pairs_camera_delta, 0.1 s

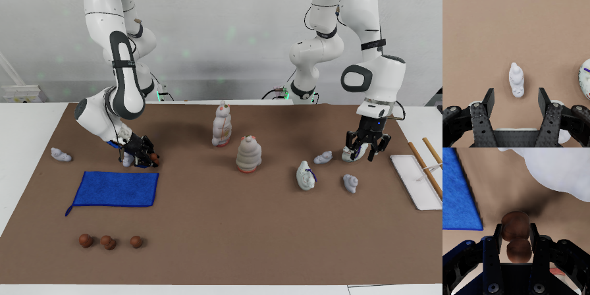R -268 54 1015, 49 52 70, 0 -80 59, 40. L 507 39 905, -6 91 40, -100 -8 4, 60. Camera 875, 2 -60 -80

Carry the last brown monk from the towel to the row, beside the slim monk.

R: position x=-1 y=-3 z=+2 rotation rx=+0.0 ry=+0.2 rz=+0.3 grip=-40 | L: position x=+0 y=+2 z=+0 rotation rx=+0.2 ry=+0.0 rz=+0.3 grip=-1
